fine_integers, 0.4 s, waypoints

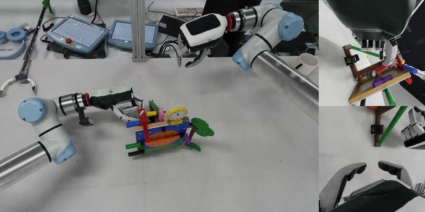R 721 -157 225, -22 38 -90, -15 90 42, 26, tips 25 109 203, 29 147 205, 11 102 144, -14 105 142, -31 108 141. L 540 7 155, -71 -69 -14, 68 -73 6, 17, tips -28 104 208, -31 135 210, -15 98 148, 10 103 143, 26 109 141. Camera 189 -13 804, 52 -6 -85, -5 -100 4
72095,-15665,22530,2899,-28817,-6120,2592,2511,10909,20305,2942,14734,20512,1097,10229,14418,-1399,10460,14216,-3139,10786,14122,53967,688,15456,19199,7020,-16202,1728,-2800,10372,20784,-3081,13542,20982,-1451,9792,14797,978,10332,14342,2643,10859,14056

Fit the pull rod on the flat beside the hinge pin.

72108,-15679,22538,2906,-28816,-6119,3053,2506,10921,20297,2941,14724,20509,1097,10229,14417,-1398,10459,14211,-3139,10785,14119,54200,1102,15509,19158,7040,-16161,3080,-2860,10175,20905,-3122,13813,21090,-1452,9792,14791,972,10330,14314,2641,10857,14047
